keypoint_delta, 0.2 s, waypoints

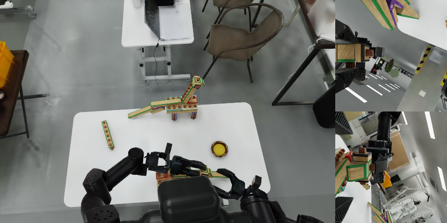R 203 1225 249, -90 -7 43, 36 43 83, 103. L 159 1212 276, 97 16 -16, 22 -87 45, 43. Camera 1464, -1 89 45, 100 1 0

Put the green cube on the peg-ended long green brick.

R500502506501497487490495492 L499501498489531473508458512
